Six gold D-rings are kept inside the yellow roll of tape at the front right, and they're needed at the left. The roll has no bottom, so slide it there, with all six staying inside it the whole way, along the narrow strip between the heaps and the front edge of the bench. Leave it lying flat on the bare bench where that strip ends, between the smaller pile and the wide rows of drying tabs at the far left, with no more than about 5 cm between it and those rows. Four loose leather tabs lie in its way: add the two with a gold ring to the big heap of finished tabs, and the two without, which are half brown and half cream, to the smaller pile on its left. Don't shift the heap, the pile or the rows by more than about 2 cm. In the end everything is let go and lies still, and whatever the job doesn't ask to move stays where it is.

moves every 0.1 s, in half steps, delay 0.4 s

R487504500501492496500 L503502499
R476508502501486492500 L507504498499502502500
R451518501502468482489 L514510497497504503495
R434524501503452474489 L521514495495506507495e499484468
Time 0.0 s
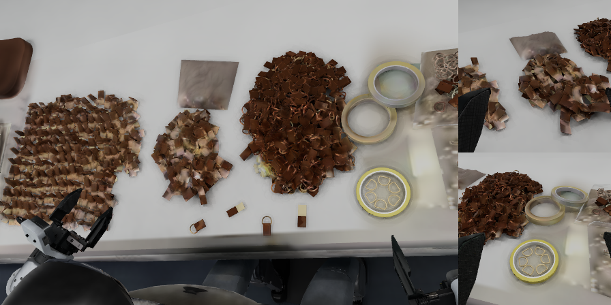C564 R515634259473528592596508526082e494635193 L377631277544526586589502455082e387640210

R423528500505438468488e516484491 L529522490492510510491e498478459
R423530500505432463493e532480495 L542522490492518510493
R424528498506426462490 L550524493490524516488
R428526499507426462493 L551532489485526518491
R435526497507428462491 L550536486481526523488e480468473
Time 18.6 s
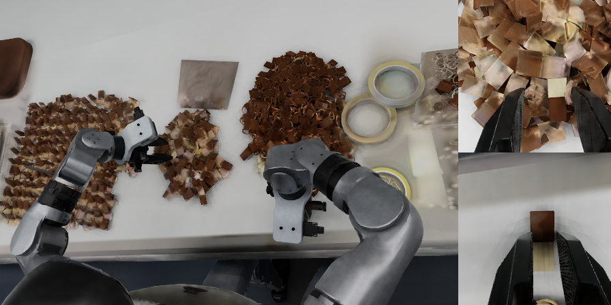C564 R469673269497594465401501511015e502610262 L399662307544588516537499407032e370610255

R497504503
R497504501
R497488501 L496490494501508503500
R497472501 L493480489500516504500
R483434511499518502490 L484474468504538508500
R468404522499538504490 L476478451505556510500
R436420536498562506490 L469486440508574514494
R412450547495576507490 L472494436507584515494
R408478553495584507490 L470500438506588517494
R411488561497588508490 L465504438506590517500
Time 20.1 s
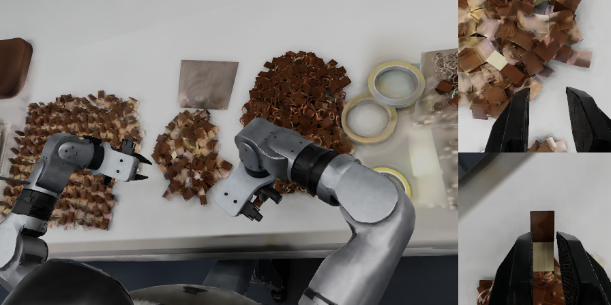C564 R453659277475592470422499563015e499604264 L392655294536593496467509406025e366604250

R425492566498590506490 L465504438505578515500
R425498564495586507490 L468502443504564512500
R428502567496584505490 L473502447503554510500
R436506564496570505490 L479502458500536506500
R446510561497560501490 L486504469499524504500
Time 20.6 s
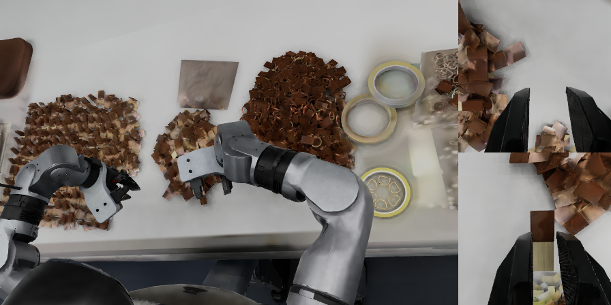C564 R432659289455589494482498598015e487608268 L383655280514598486413505452024e365601247

R465506549502540501490 L494504483497512501500
R479504539503526499490 L496504488
R493500525504512500517 L497504490
R500498517505506498517 L499504491
R499494508504500500512 L499504491
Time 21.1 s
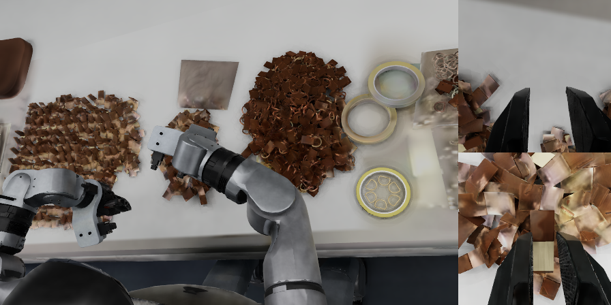C564 R415661299454588514534503594015e467612267 L378654271503599486402501483024e364596243

R500496506 L497504490
R499496504 L498504493
R499496504 L500502494
R499496502 L501502496
R499496502
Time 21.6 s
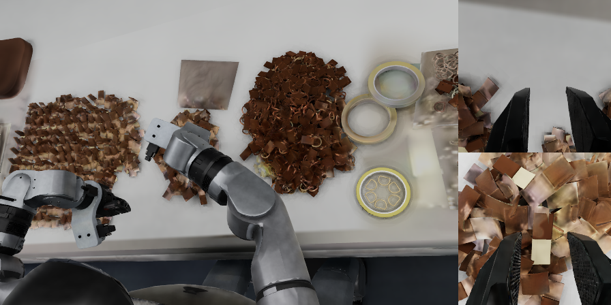C564 R413662302455587517542504591031e461611266 L378655271502599486401500485024e364596243

hold
hold
hold
hold
R507488498501496498500
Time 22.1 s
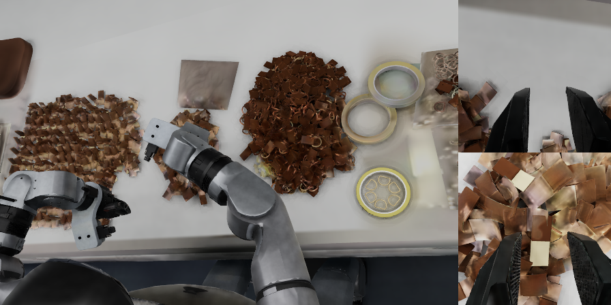C564 R412661302455587518541502591031e461611266 L378655270502599485401500484024e364596243

R517478495503490499500
R553474479506472496500
R582478462507458494500
R605492441510436491495
R609500429510418489500
R608508427513408488495
R604508432515404488500
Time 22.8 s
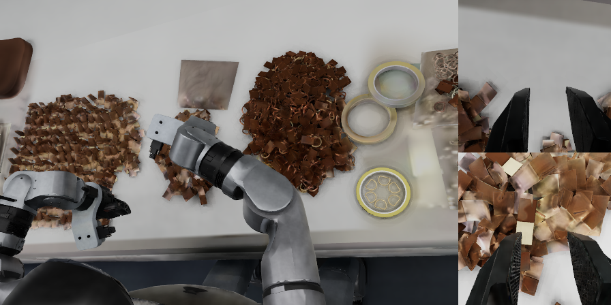C564 R420657303456587519534497594031e470610267 L378655270503599485401500484024e364596243

R601508435514404490500
R602508442515404488500
R605506445515406488500
R611506447516406487500e552500451
R621506449516408487500e546504451
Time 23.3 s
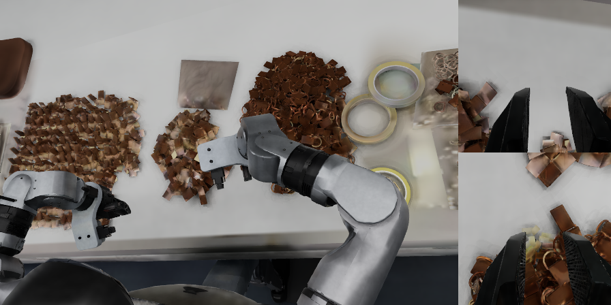C564 R445656294457590506483486598024e498605265 L378655270503599485401500484024e364596243

R626500453519408490500
R624502458518418492500
R621512455514428490500
R594528464511446493500
R572540473506460496500
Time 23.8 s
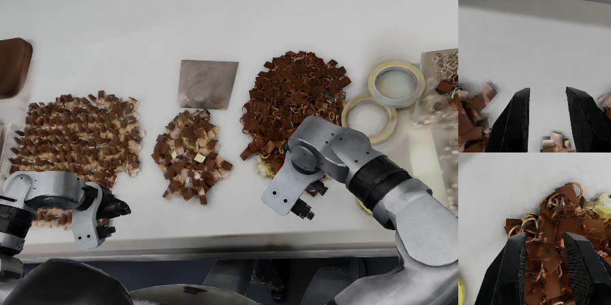C564 R473658282471595489419481555024e513603253 L378655270503599485401500484024e364596243

R544536484503476497500
R526528493503488499500
R514514497
R507508498
R505502498
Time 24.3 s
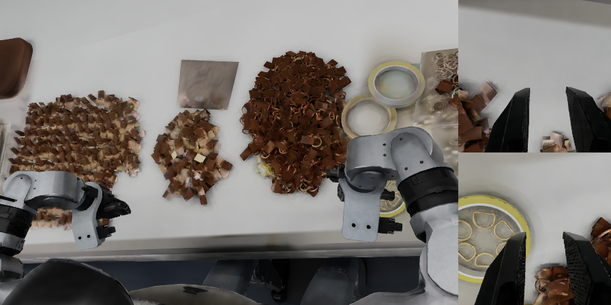C564 R494662276482597487402483511024e517603248 L378655270503599485401500484024e364596243

R504502495
R502502494
R502502494
hold
hold
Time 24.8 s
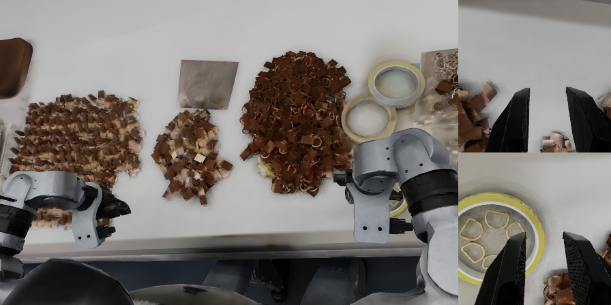C564 R496665276483598488401484505024e517605247 L378655270503599485401500484024e364596243

hold
hold
hold
R501506503500494500500
R502512505500488500500
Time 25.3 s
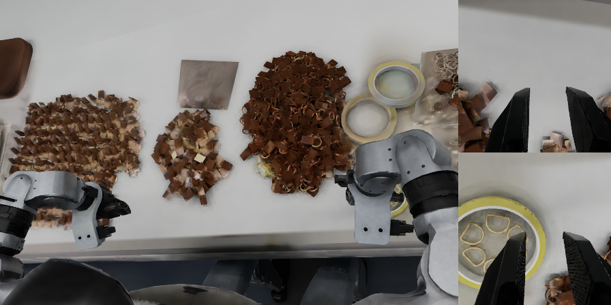C564 R496665275483598487402483507024e517605247 L378655270503599485401500484024e364596243

R504520506501484498500
R505522504501482498500
R506522502501488498500
R506522502501494498500
R504516501e498496506
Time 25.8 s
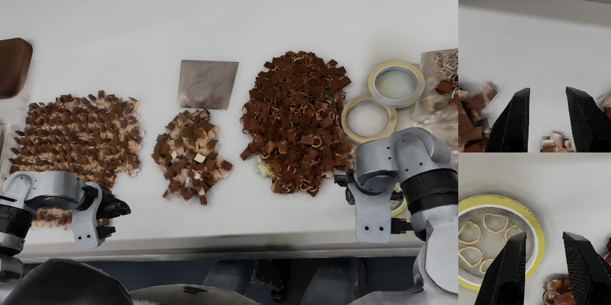C564 R496666275482597487402482503024e516607248 L378655270503599485401500484024e364596243

R501512503e498490506
R501508498
R498506495
R489502496
R481500493
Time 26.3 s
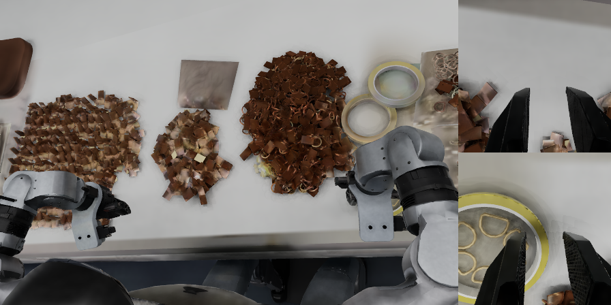C564 R496670276482597486402481498024e514610249 L378655270503599485401500484024e364596243

R476500489
R473502486498500499500
R471502485
R471502485
R471504485496500499500
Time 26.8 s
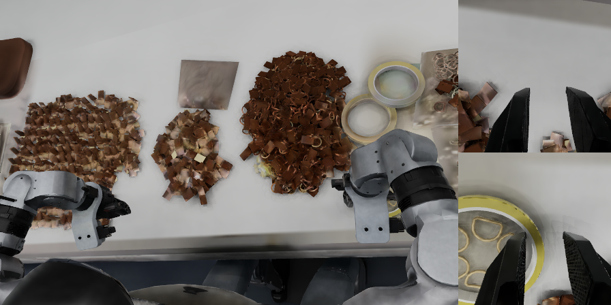C564 R494671275483598486402483497024e515608249 L378655270503599485401500484024e364596243

R471504485
R471504485
R469502486
R469504484
R468504484497500501500
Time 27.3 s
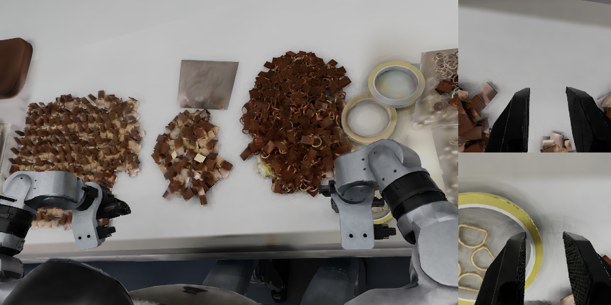C564 R489671272484598485401484498024e515608249 L378655270503599485401500484024e364596243

R467502486
R467502486
R467502486
R466502488497500501500
R466502488
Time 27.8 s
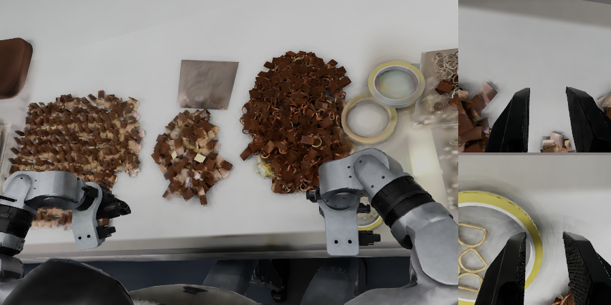C564 R484671270485598485401484499024e515609248 L378655270503599485401500484024e364596243

R468502488
R467502490
R467502490496500500500
R467502490
R467500492
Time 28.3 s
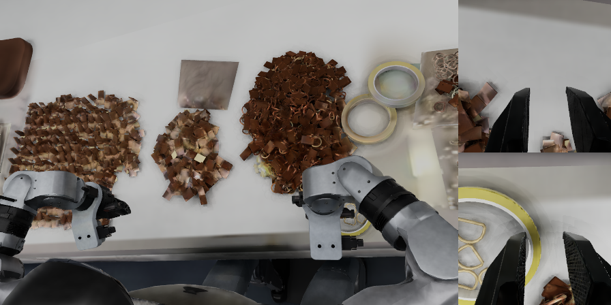C564 R477671268484597484401484500024e514611249 L378655270503599485401500484024e364596243

R466498494
R467498496
R467498496
R467498498
R467498498499498502500
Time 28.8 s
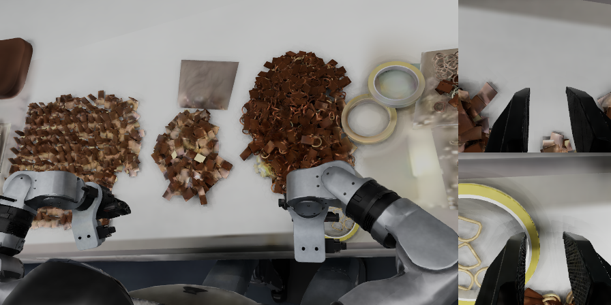C564 R471672267484597482401484501024e512613251 L378655270503599485401500484024e364596243

R467498496
R467498496497500501500
R467498496
R467498498
R470500500
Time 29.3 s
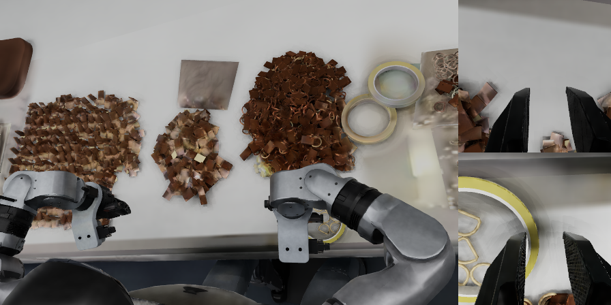C564 R465671267483597482401483501024e509615254 L378655270503599485401500484024e364596243

R468500499
R468500499
R468498499500500500500
R468498499
R468498499
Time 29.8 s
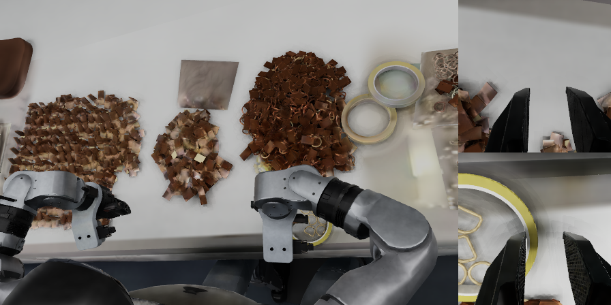C564 R458671266483597481401483502024e505617256 L378655270503599485401500484024e364596243

R468498499
R468498499498498499500e474494518 L503500499
R468498499e473492520 L507502498
R469500497 L517504494
R468500495 L522508491
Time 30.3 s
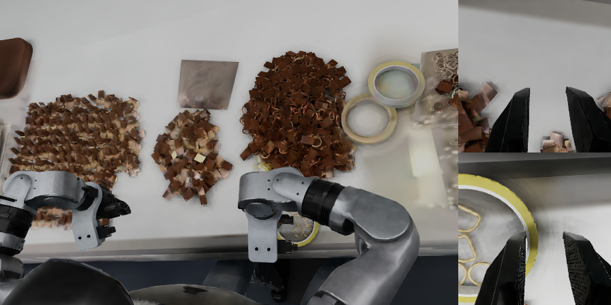C564 R452672266483597481401483503024e501619259 L378655270503599485401500484024e364596243

R467498498 L533510486498502499500
R467498498500500500500 L542512485
R468498499 L549514482496504499500
R468498499 L554516480496504499500
R470498500 L553516479496504499500
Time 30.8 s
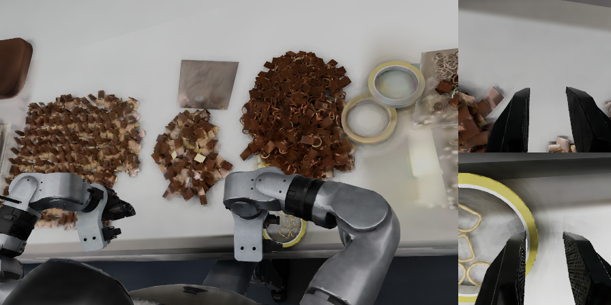C564 R446672266483596479401484503024e496619262 L381656269503599485401500484024e364596243

R470498500 L547514481
R468498499500500500500e472488513 L540512485498504499500
R468498499e472488513 L533510486
R474500497 L526508488
R480500497 L522506491
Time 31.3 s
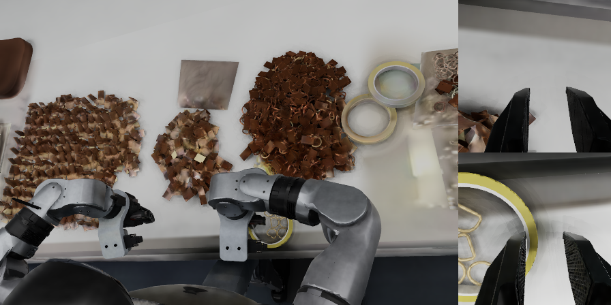C564 R440672266483596479401484504024e490619263 L391659265503599483401500487024e364598243

R492498499 L515504495
R504496500 L510502497499502502500
R504496500 L505502498
R498496495 L505500498
R492498493
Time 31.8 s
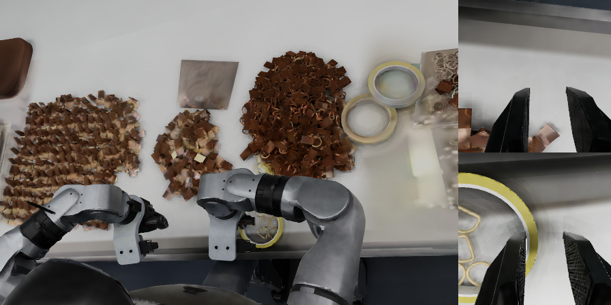C564 R435672266484596478401484505024e486619265 L398661263503598482401501488024e364602245

R492498493
R493498495
R493498495
R495498496
hold
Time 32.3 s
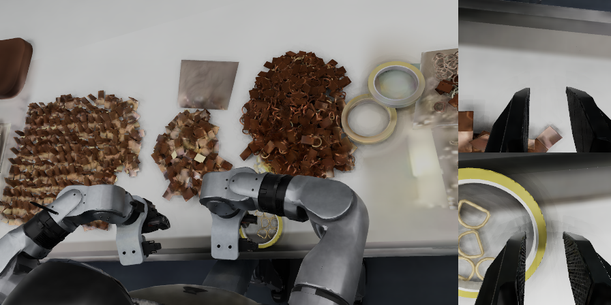C564 R437672266484596479401485506024e487618265 L398662263502598482401500488024e364602245

hold
hold
hold
R499492502 L504500500
R499484502 L510500502
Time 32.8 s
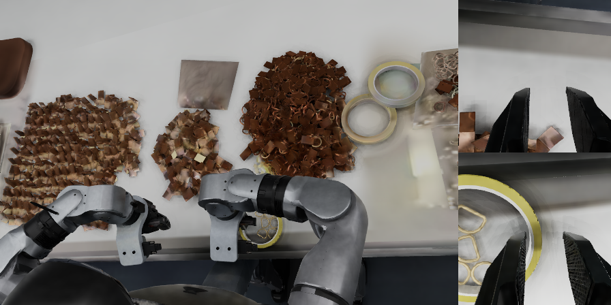C564 R436671265483596478401484504024e487618265 L399662262502598482401500488024e364603245

R508462503 L525502503
R516444504 L533502502497500501500
R553446507498506499500 L551500502497500503500
R582456509497510497500e575454487 L559500502497500508500
R617464511496520492508e595448469 L574500502497500509500e546536566
R631470508494526487508 L582502503495500513500e563516583
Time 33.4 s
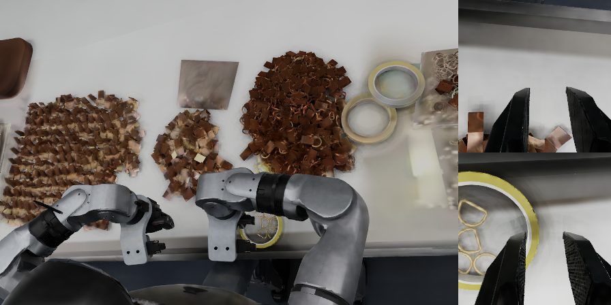C564 R436668266483596480401484503024e489616265 L402662263502598482401500489024e365605248

R636474507493532485514 L590508499492500516500
R631474508493532485510 L595516492489498517500
R612478509496526488511 L579522495492496516500
R593482509496520492507 L562526499495494513500
R562490506497512497506 L538526501497494509500
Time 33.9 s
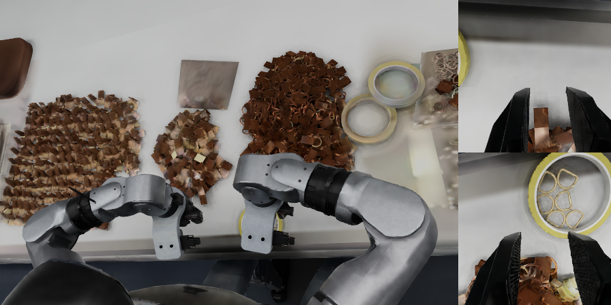C564 R461659270488598482402492519034e506606259 L420661265499598482400498492024e375613260

R544492503496508499500 L525518507502496505500e536486518
R521496501e504484495 L511510510e519478513
R513498500e501486498 L505504504
R508502496 L503502499
R506504496 L505498504
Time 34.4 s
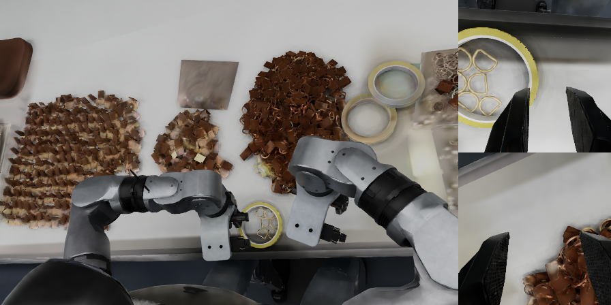C564 R482655272493598482406500535049e516599250 L436665263491596475401489493024e393616272

R504500500 L505498504
R504500500 L505498504
L505498504
L503498503
hold
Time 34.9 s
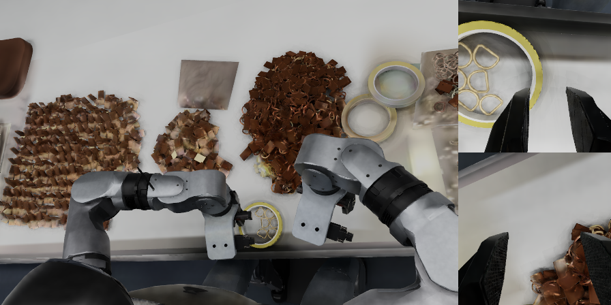C564 R484654272494598481406501535049e516597249 L436666264490596476401487491024e394614273

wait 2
L502512501
L500522500
L499530497
L498532495e509492505
L500524496e512484509
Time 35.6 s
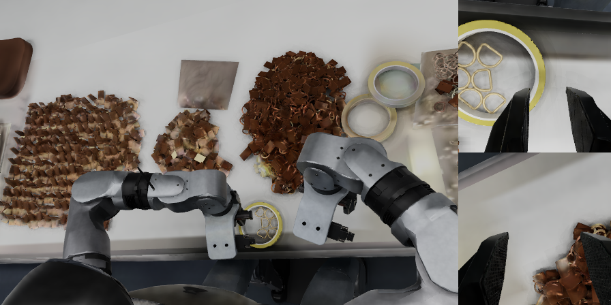C564 R485654272493598481407501536049e516597249 L437666264490597476401488492024e395613274

L494518493
L491512490495500502500
L491506495
L483502494e495480502
L476502495e489476502
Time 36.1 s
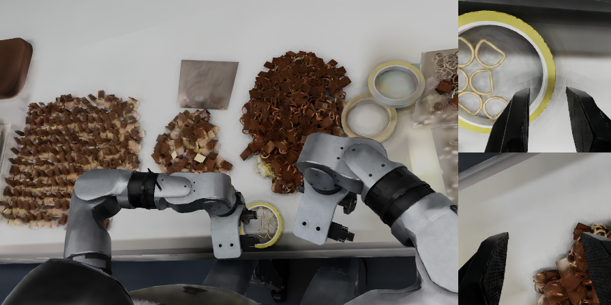C564 R485654272493598480407501536049e516597249 L438671265491597479401489492024e396613274

L469502493
L468504488
L469502491497502503500
L469502491
L469504493499504502500
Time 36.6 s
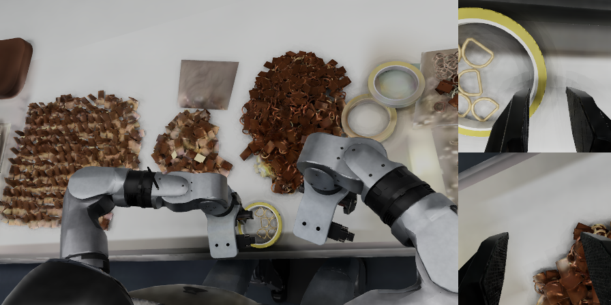C564 R485654272493598480407501536049e516597249 L436672265491597479401489492024e395610275

L468504495
L469504493501504503500e483486494
L467504492e483486494
L465504491
L466504494499502504500
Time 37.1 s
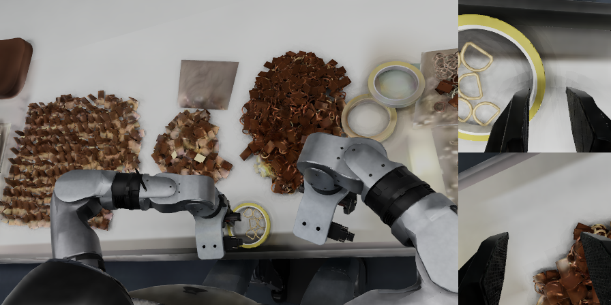C564 R485655272493598480407501536049e516597249 L429672264491597478401489493024e390608273

L468504495
L466504494
L465502496499504504500
L466504494
L467504492499504504500
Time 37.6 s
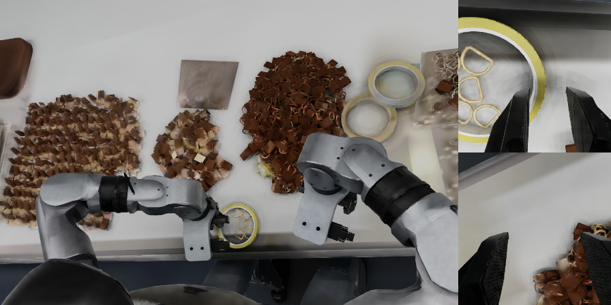C564 R485655272493598480407501536049e516597249 L424672264490597479401488494024e386605272

L466504494
L467504492499502502500
L467504492499502504500
L465504491499504504500
L466504489
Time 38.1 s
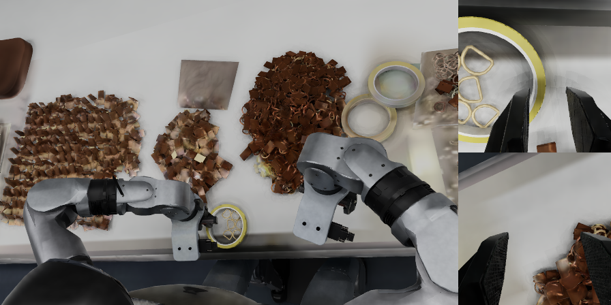C564 R485655272493598480407501536049e516597249 L417672264488597481401487496024e382603269

L465504491
L467504490499502504500
L466504489
L466504489499502504500
L464504489
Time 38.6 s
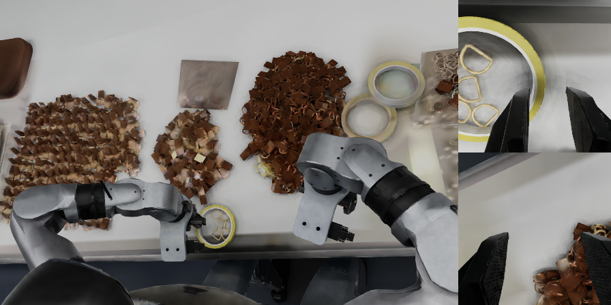C564 R485655272493598480407501536049e516597249 L411672264488598482401487497024e377601266

L466504489497504503500
L464504489
L463506491
L463506491499502504500
L465506491
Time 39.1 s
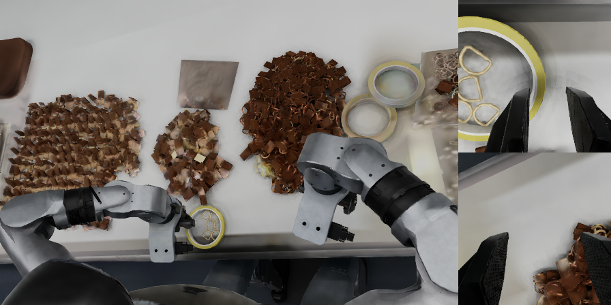C564 R485655272493598480407501536049e516597249 L405671264487598484401486499024e374599262

L465504491499504504500
L463504491496504505500
L462504493496504505500
L462504493
L463504495499502504500
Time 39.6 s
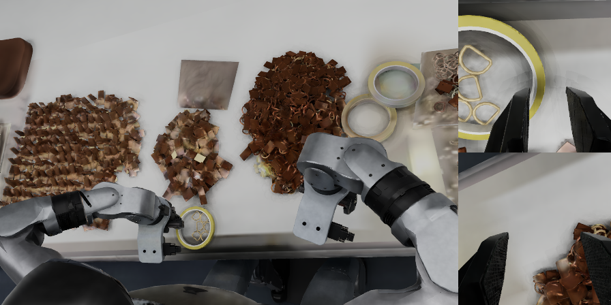C564 R485655272493598480407501536049e516597249 L399671264486598486401486501024e371597259

L463504495
L463504495499504504500
L462504494
L463504495499504504500
L463504497
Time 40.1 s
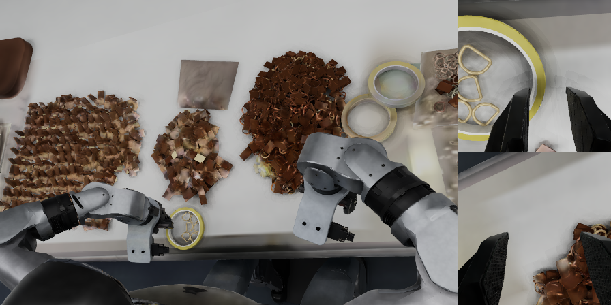C564 R485655272493598480407501536049e516597249 L393671264485598486401485504024e369596256

L463504497499504504500
L461504496
L461504496497504503500
L460504498
L460504498499502504500
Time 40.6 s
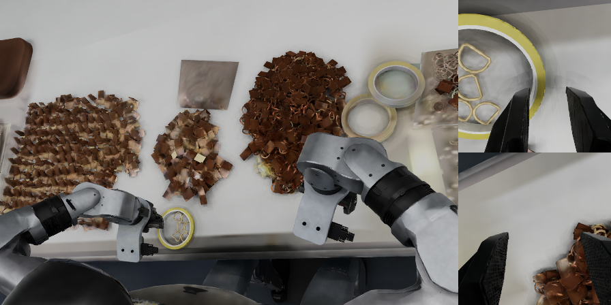C564 R485655272493598480407501536049e516597249 L387672265484598488401485508024e368595253

L460502498499502504500e493504485
L462502499499504504500
L465502502
L464500506501504503500
L461502501
